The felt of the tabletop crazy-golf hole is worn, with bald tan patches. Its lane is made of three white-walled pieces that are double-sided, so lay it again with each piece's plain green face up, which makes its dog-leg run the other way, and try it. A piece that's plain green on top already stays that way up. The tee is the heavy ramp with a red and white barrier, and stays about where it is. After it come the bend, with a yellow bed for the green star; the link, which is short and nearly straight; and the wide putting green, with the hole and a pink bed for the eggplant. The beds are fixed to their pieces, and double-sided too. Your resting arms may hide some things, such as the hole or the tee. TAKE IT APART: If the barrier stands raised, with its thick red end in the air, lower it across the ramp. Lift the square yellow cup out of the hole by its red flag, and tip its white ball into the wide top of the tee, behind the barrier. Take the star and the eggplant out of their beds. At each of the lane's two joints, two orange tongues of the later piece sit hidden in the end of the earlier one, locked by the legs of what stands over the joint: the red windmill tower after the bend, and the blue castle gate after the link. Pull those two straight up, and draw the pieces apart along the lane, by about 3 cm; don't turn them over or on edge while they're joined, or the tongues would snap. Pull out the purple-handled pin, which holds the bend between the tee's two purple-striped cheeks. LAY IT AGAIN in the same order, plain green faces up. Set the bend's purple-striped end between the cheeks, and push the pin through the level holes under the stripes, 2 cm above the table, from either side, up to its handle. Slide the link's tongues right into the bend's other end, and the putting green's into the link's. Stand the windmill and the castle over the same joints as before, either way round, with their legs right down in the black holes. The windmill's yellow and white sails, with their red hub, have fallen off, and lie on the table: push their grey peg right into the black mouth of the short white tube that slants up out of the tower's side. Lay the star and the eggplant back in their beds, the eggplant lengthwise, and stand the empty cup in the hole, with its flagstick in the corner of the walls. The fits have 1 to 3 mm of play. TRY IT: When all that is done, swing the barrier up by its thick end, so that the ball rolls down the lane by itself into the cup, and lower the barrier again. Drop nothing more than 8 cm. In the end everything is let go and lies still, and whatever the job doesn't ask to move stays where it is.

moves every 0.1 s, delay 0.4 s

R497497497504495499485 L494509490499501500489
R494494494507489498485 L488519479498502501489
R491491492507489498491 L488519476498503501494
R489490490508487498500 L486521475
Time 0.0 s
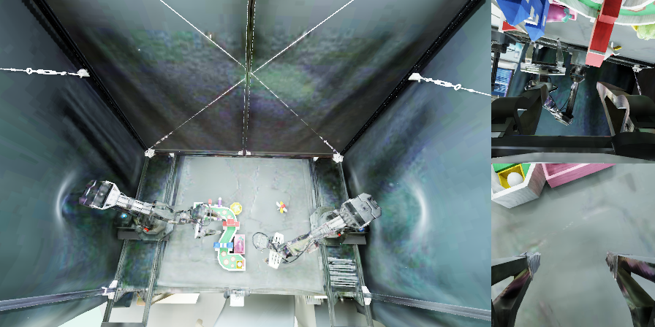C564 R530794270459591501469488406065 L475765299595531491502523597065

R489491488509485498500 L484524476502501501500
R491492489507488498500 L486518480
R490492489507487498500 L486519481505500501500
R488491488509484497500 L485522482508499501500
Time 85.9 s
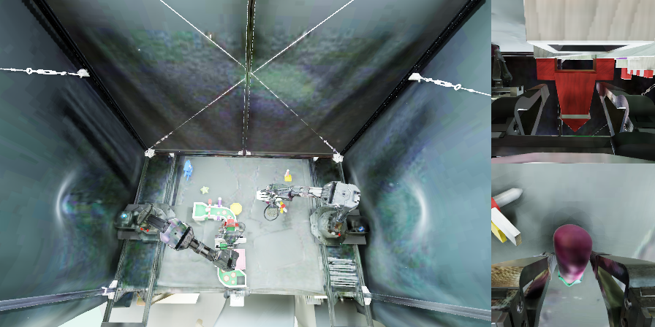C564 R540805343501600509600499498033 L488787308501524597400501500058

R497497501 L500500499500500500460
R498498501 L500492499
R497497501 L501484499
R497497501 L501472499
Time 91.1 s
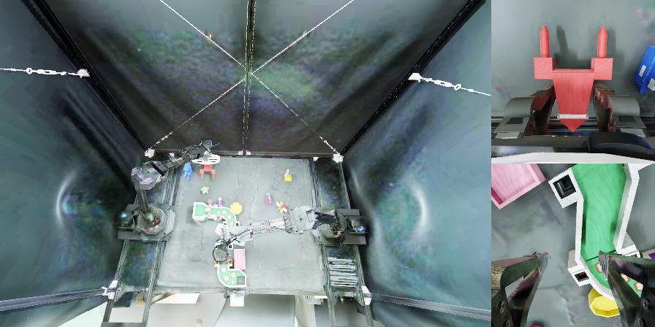C564 R492795293510599513589497454049 L451799391500600509400500502041

R494488495500500504500 L502508500
R494488496500499504500 L502508500
R494487496500499504500 L502508500
R494488496500499504500 L502508500
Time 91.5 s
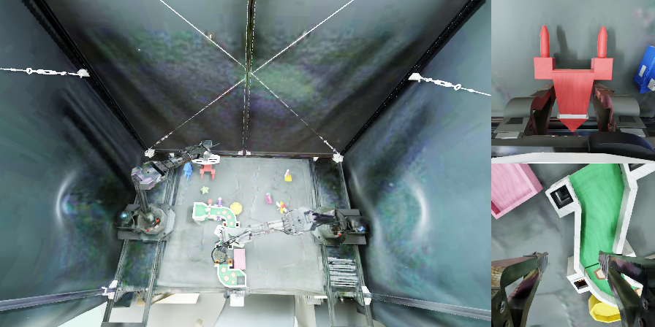C564 R491796292510599513588497453049 L451799391500600509400500502041

R494488496499499504500 L502505500
R495488496499499503500 L502502501
R494487496499499504500
R494488495500499504500
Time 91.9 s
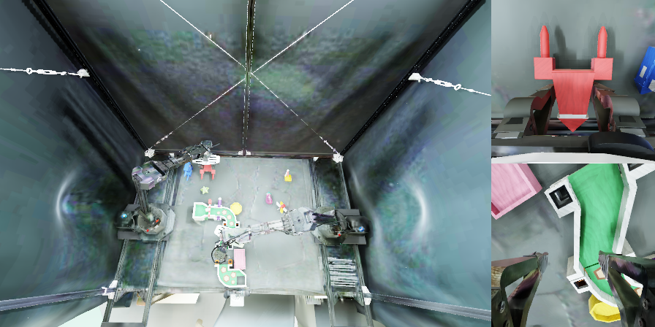C564 R491796292510599513588497453049 L451800391500600508400500501041

R494487496500499504500
R495488496499499504500
R495488495499499503500
R495487496500499504500
R495488496500499503500
R495488496500499504500
R494487496499499504500
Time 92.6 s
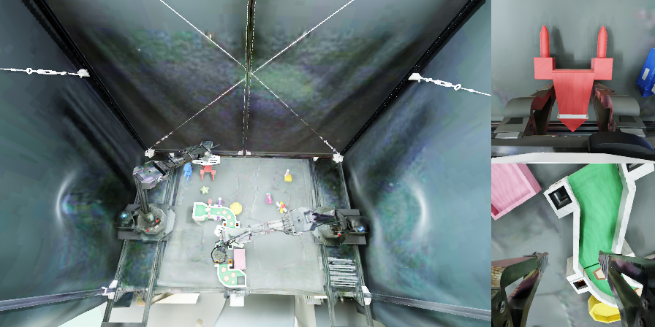C564 R491796292510599513588498453049 L451801391500600508400500501041

R495488496499499503500
R495487496499499504500
R495488496500499504500
R495488496500499503500
R495487496500499503500
R495488496500499503500
R495487496499499504500
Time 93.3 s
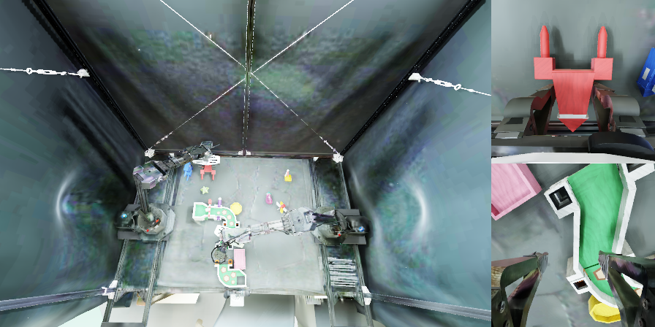C564 R491796291510599513588498453049 L451801391500600508400500502041

R494487496500499504500
R494487496500500504500
R495487496499499504500
R495487496499499504500
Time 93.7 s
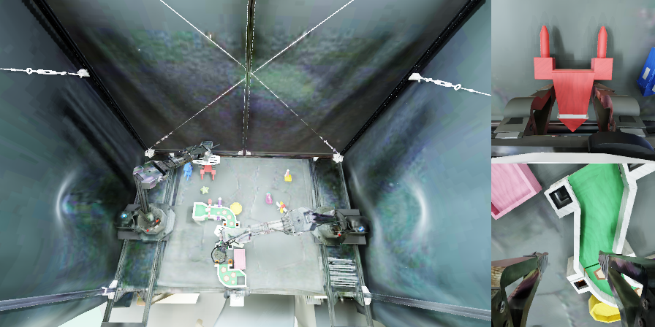C564 R491796292510599513588497453049 L451801391500600508400500502041

R495487496499499504500 L500503501
R496488496500499503500 L500506501
R496487496500499504500 L500508501
R496487496500499504500 L499510500
R496486496499499503500 L498510499
R496487496499499503500 L497510499
R495486496499499504500 L496510498
R495486496500499504500 L496508497
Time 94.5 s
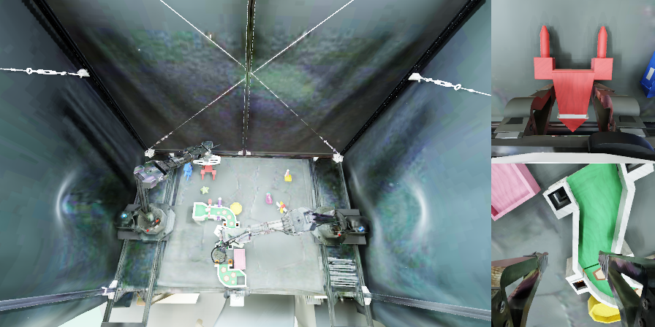C564 R491797292510599513588498453049 L452802391501600508400501502041

R495486496500499504500 L497506497
R495486496499499504500 L496506496
R495486496499499504500 L497506496
R495487496499499504500 L496505496
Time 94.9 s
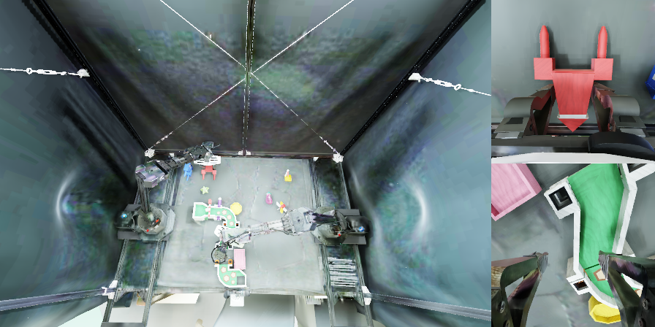C564 R491797291510599513588497453049 L452804392501600509400501502041

R496487496500499503500 L496505496
R496486496500500503500 L497505496
R495486496500499504500 L496505496
R494486496500499504500 L497505496
R494486496499499504500 L496505496
R495486496499499504500 L496505496
R494487496499499504500 L496505496
